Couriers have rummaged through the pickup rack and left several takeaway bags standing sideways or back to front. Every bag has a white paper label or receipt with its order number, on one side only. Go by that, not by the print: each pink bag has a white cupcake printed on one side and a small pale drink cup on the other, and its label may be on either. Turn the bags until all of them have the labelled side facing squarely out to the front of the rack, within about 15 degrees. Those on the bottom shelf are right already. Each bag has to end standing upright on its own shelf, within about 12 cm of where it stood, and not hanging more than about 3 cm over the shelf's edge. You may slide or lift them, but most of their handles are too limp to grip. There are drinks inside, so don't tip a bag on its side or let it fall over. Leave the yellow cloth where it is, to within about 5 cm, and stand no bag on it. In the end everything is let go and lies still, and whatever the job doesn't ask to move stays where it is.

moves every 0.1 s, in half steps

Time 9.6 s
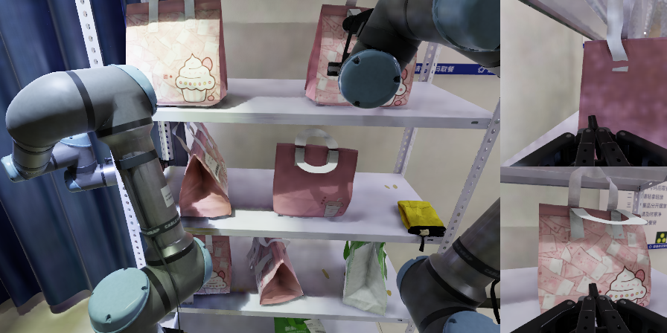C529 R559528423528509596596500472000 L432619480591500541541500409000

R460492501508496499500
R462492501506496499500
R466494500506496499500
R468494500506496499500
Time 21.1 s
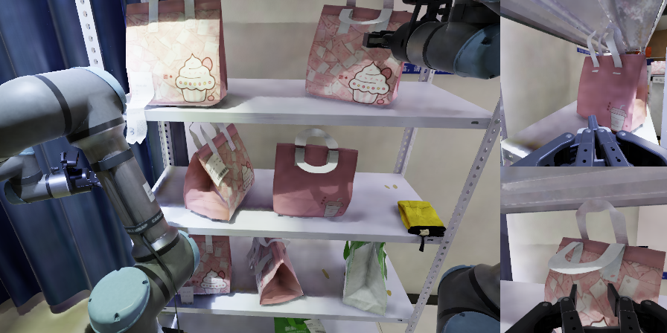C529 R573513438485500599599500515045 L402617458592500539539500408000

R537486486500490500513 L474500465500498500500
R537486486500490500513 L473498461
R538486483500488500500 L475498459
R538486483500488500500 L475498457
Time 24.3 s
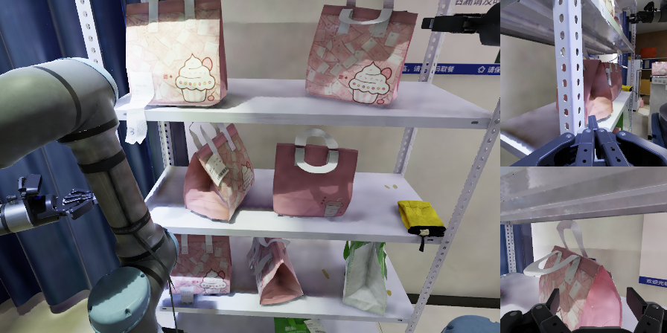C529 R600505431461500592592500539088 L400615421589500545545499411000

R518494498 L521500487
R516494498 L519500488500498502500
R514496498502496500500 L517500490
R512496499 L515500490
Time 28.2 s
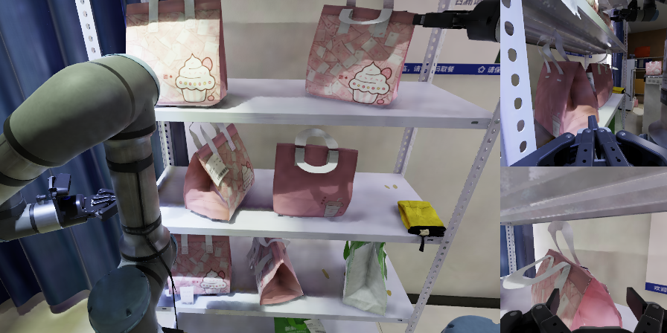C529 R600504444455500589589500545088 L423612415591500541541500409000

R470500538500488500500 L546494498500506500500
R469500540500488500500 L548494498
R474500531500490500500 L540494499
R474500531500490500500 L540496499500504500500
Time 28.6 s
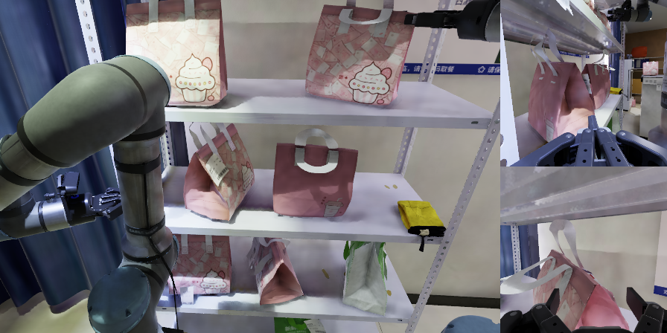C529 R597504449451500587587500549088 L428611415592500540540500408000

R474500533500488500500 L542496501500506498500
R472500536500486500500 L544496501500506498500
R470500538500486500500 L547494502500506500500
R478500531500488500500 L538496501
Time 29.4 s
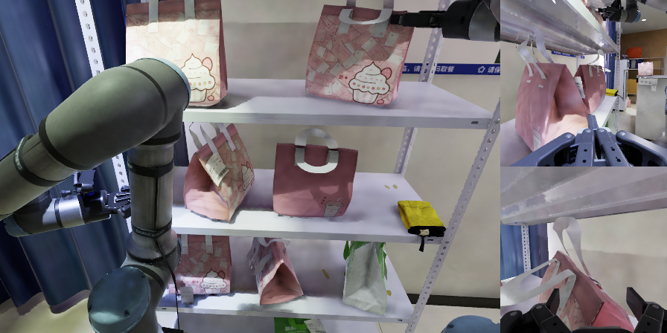C529 R590504455443500582582500557088 L438610415593500536536500407000

R469504492 L539498503500504500500
R465506480 L543498505
R472506481 L535498504
R473508475500500500489 L537498506500504500500
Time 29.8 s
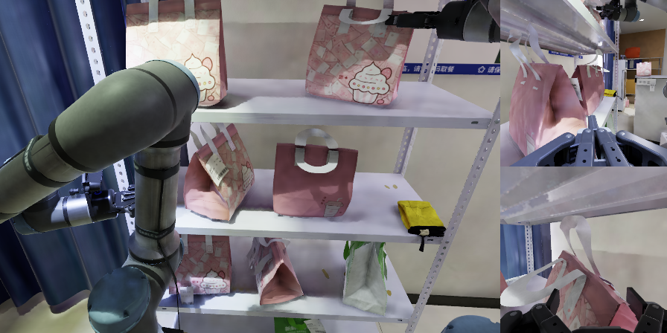C529 R587504454442500582582500558088 L442610415594500535535500406000

R474510471500500500489 L539498505
R474512467500500500489 L543500505500506500500
R479512472 L535500504
R478512470498500500478 L537500506
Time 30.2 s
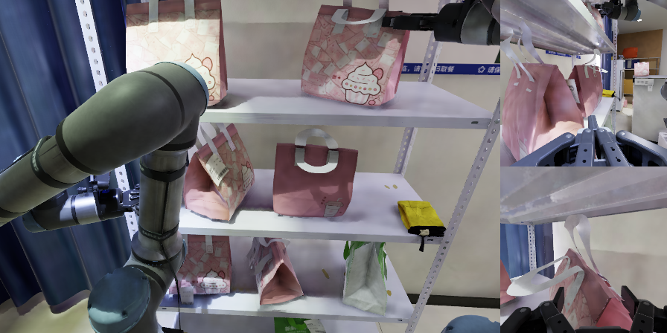C529 R584505451442500582582500558077 L447610416594500533533500406000

R478510468498500500482 L539500505500504500500
R476512465498500500482 L543500507
R480510470500500500482 L537500506
R476508471500504500485 L539500505500504500500
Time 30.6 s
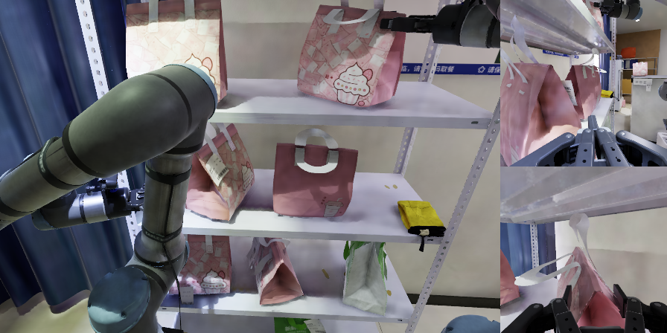C529 R581506447442500582582500558059 L451610416595500532532500405000

R473506473500508500492 L539502505
R468504472500514500492 L543502505
R473504477500512500492 L535502504
R471504477498518500500 L537502504500504498500
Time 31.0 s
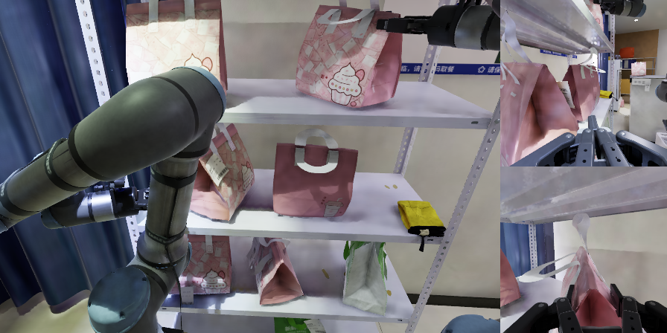C529 R578506444445500584584500555051 L456610417595500531531500405000

R469504480498522500500 L539502505
R465504478498526500500 L543504505
R472504483500522500500 L535502504
R470504483500524500500 L537504504500504500500
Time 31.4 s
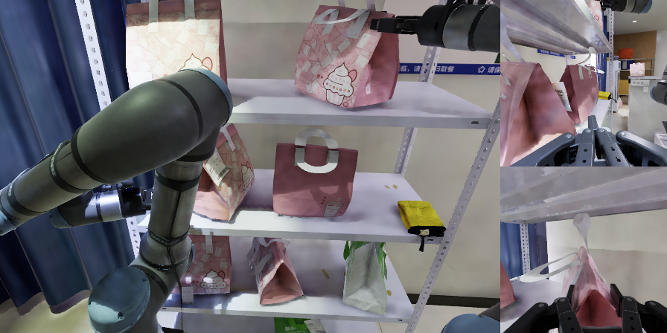C529 R574506442454500589589500546051 L461610417596500529529500404000

R468504484500526500500 L539504503
R464504482500530500500 L543506503
R470504485500526500500 L537504504
R468504486498530500500 L538506501
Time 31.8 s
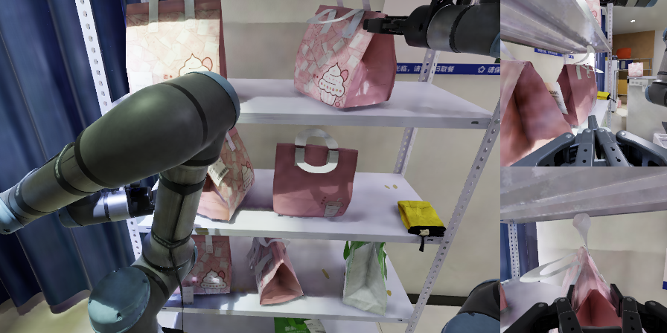C529 R570506440463499593593500537051 L465611417596500528528500404000

R466504486498532498500 L538506501500502500500
R464502486498536498500 L542508501
R470502487500530498500 L534506502
R468502488500534500500 L536508502500504500500
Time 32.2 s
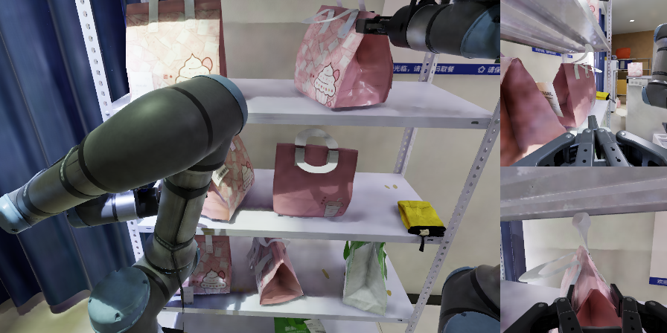C529 R566507439477500597597500523051 L470611418596500527527500404000

R467502490500540500500 L538508501
R473502493500534500500 L532506500
R467502494500540500500 L534508500
R465502492500546500500 L538508499
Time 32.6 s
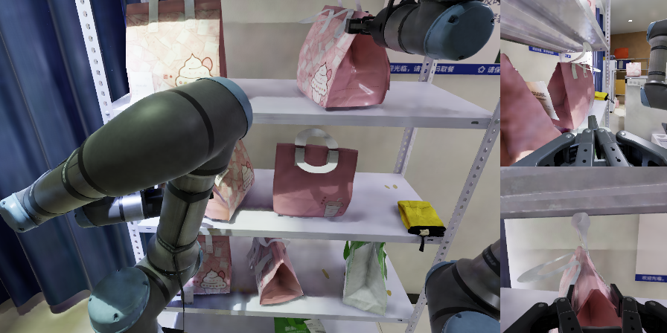C529 R563507438492500600600500508051 L474612418597500526526500403000

R471500493500538500500 L530508500
R471502495500544500500 L534510498
R473502497500548500500 L536510498
R480502498500540500500 L530510498
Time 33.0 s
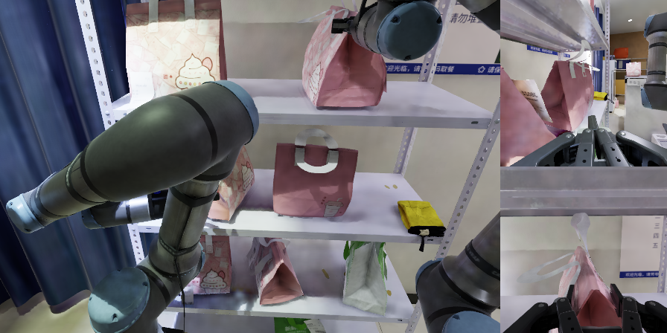C529 R559507438511500599599500489051 L478613417597500526526500403000

R482502500500544500500 L534510496
R484502502500548500500 L536512496
R488502501500540500500 L530510496
R490502501500544500500 L532512496
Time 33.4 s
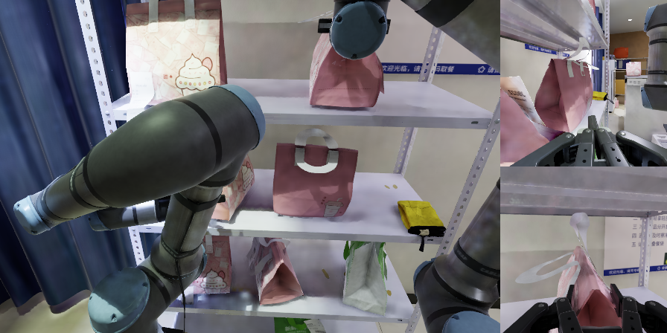C529 R557507438529500596596501471051 L482614417597500526526500403000

R492504503500548500500 L536512496500502500500
R496502502500540498500 L530510496
R500504502500546500500 L534510496
R506504499500550500500 L536512496
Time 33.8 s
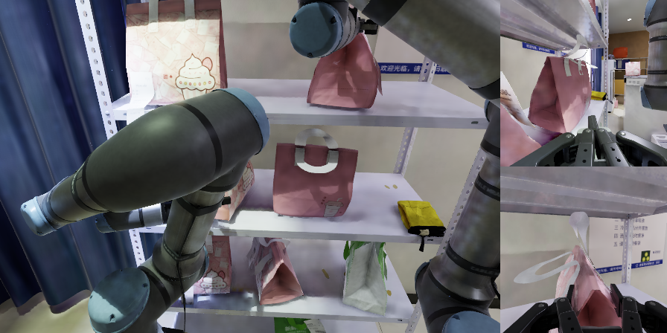C529 R557507439546500589589500454051 L486616416597500525525500403000

R506502499500540500500 L528510497
R512502497500546500500 L532512496
R515502494500548500500 L534514496
R513502494500540500500 L528512497
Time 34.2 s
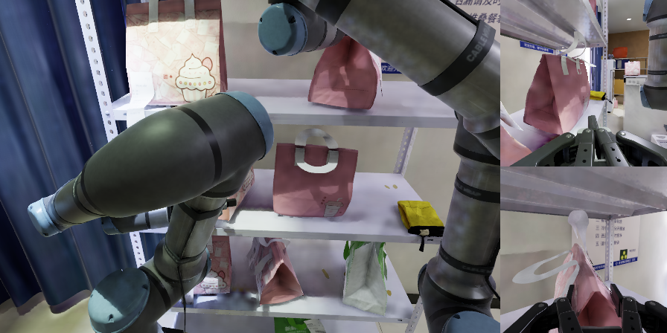C529 R558507439562500579579501438051 L490617416597500525525500403000

R519502490500546498500 L532514496
R523504487500550498500 L536514496500498500500
R521502487498540498500 L530512498
R526502483500544500500 L532512498
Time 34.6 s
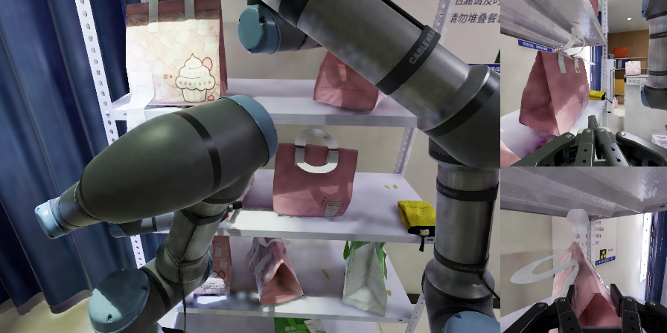C529 R560507438574500567567500426051 L493618415597500525525500403000

R529502476500548500500 L536514498
R524502479500540500500 L528512497
R527502475500544500500 L532514498500498500500
R529502470500546500500 L534514498
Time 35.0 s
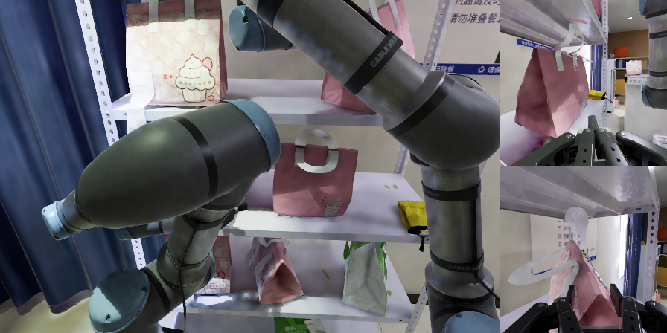C529 R564507435586500552552500414051 L497620415597500526526500403000

R523500475500536500500 L528512499
R516500480500526500500 L532512502500496500500
R507500487500516500500 L535514504500494500500
R501500492500508500500 L529512505500494500500
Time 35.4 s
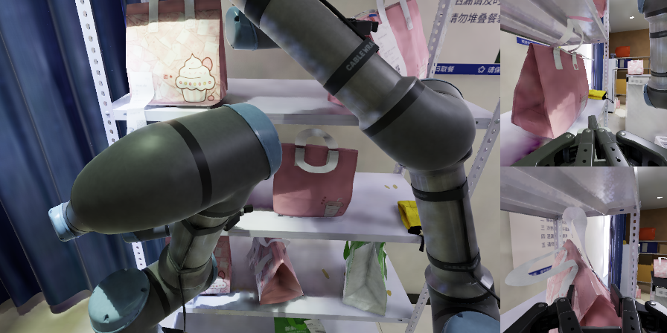C529 R566508432591500541541501409051 L501621415596500527527500404000

R489500491500502500528 L531512506500494500500
R478500488500500500528 L535514508500492500500
R478500488500498498528 L529512507500494500500
R470500487500496498537 L531512508500492500500
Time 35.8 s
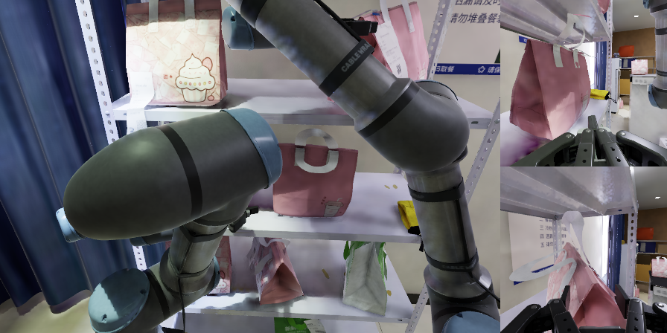C529 R564508431592500540540501408070 L505623416595500530530500405000

R466500486500492498525 L533512510500492500500
R460500483500490500510 L536514512500490500500
R455500481500488500509 L540514515500490500500
R455500481500488500500 L542516515500488500500
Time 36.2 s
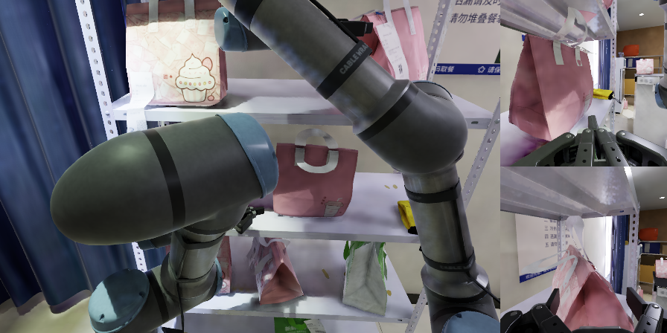C529 R560508430590500543543500410088 L509624417594500534534500406000

R464500484500490500500 L534512514500490500500
R464498484500488500500 L534512516500488500500
R464496482500486500500 L533510520500486500500
R459494481500484500500 L535510524500482500500
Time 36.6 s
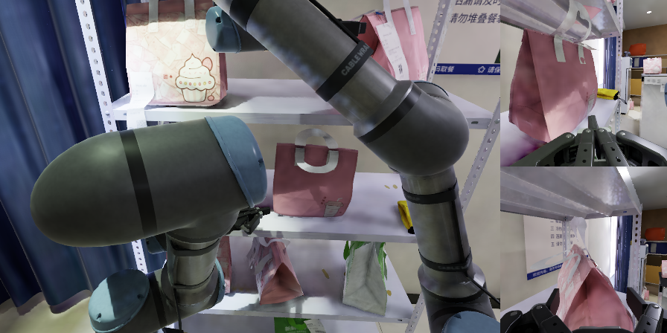C529 R556508428588500547547501412088 L513626419593500538538500407000

R457494481500482500500 L536510528500480500500
R466494484500486500500 L529508523500484500500
R480486488500474500500 L527504527500480500500
R495476493500464500500 L528500529500476500500
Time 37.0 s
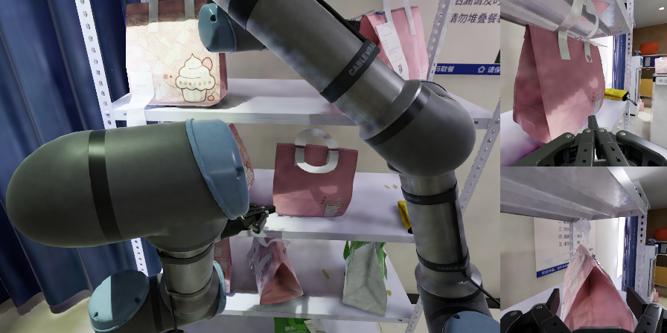C529 R551507426584500554554501416088 L517627422589500546546500411000

R502478496500466500500 L521498524500478500500
R510472499500460500488 L521494528500472500500
R512468501500454500488 L520488532500468500500
R512474501500462500488 L515490526500472500500
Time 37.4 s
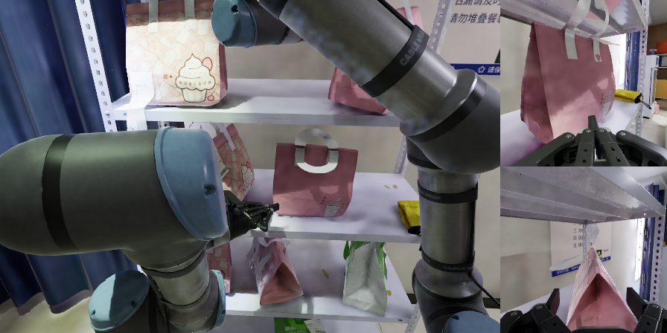C529 R552503426574500567567501426084 L520626426583500555555499417000

R514470500500456500490 L514482529500466500500
R516468500500454500500 L510476529500460500500
R514474500500462498500 L507478523500466500500
R516472502500458498489 L505474526500460500500
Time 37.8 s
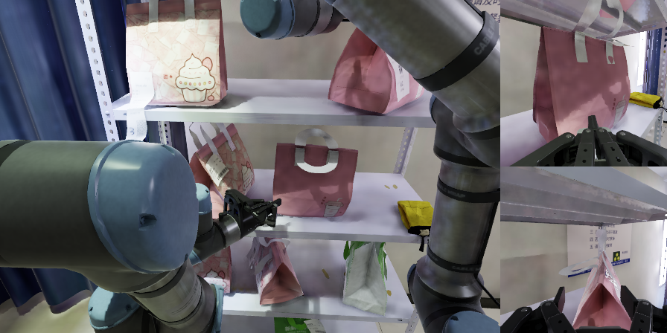C529 R553500426561500579579501439076 L521624429574500567567499426000

R519470504500456498489 L503470526500454500500
R516476502500464500489 L501474522500462500500
R521474504500462500490 L500474520500460500500
R523474503500460500500 L498472520500460500500
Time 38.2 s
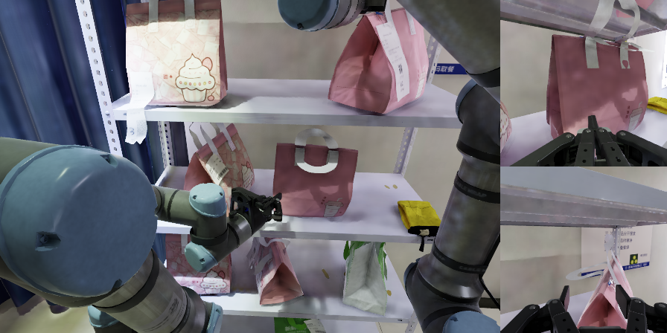C529 R555497427549500587587500451065 L521622431563500577577500437000

R519478504500468500500 L500478516500468500500
R523478505500464500491 L499484512500476500500
R525478505500460500491 L501490508500486500500
R521482504500468500491 L500494504500494500500
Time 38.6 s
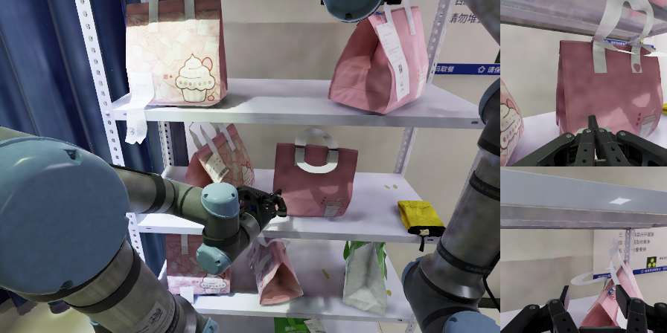C529 R558494427533500594594501467062 L521619433553500585585500447000

R525482505500464500490 L502496502
R529482507500460498500
R523486505500468498500
R529490507500462498489
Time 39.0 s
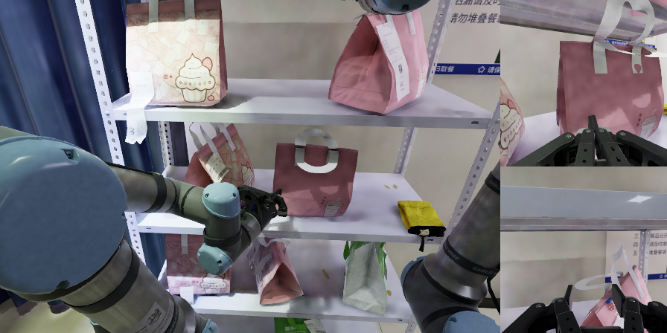C529 R561491428519500598598500481055 L521619433552500585585500448000

R531492506500458500489
R527496505500466500490
R531502504500462500490
R533508504500458500500
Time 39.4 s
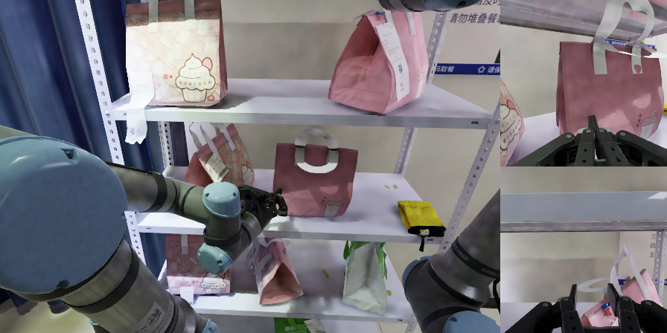C529 R564491429503500600600500497045 L521619433552500585585500448000

R527508503500466500500
R526516501500464500489
R526522499500462500489
R520522500500470500489
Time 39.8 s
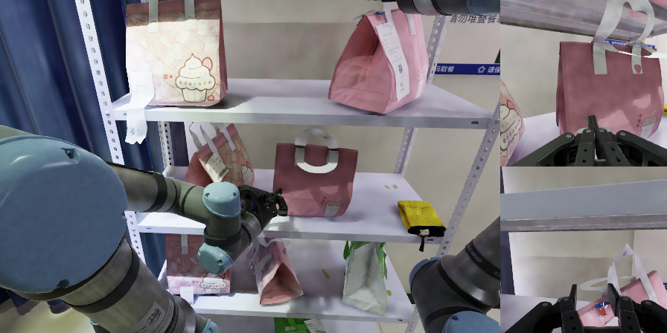C529 R567492429489500599599501511045 L521619433552500585585500448000

R522526495500470498490
R519532492500472498489
R521536489500472500492
R521540487500470500492
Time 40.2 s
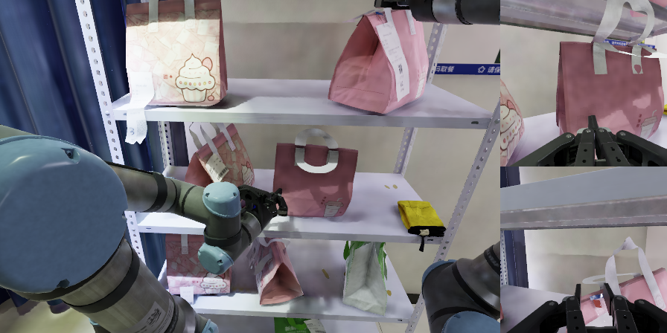C529 R570495429477500597597500523034 L521619433552500585585500448000

R517534490500476500492
R514534486500478500489
R514536482500480500492
R514538480500480500492
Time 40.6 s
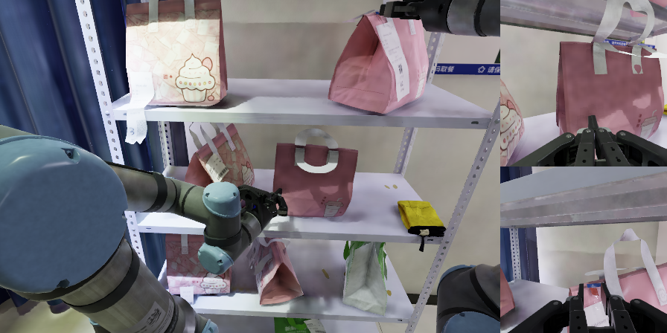C529 R572500427466500594594500534024 L521619433552500585585500448000

R513540478500480500492
R513542476500480500500
R513542476500478500500
R512536478500482500500
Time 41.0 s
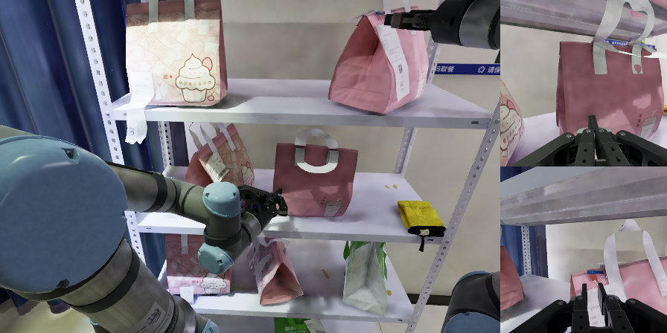C529 R573504425458500591591500542018 L521619433552500585585500448000

R511534476500484500491
R509534475500486500491
R509536473500486500491
R509538471500486500490
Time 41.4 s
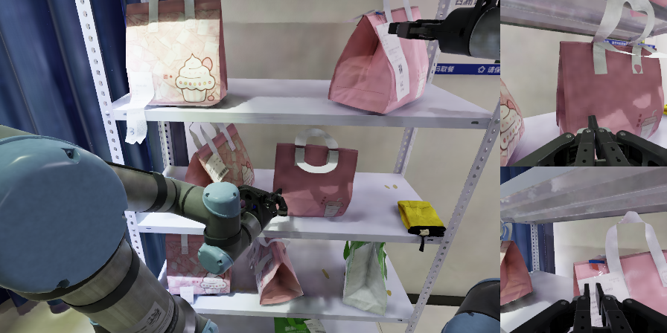C529 R575508422452500588588500548011 L521619433552500585585500448000

R509540471500486500500
R510540469500486500500
R510540469500486500500
R510540469500486500500
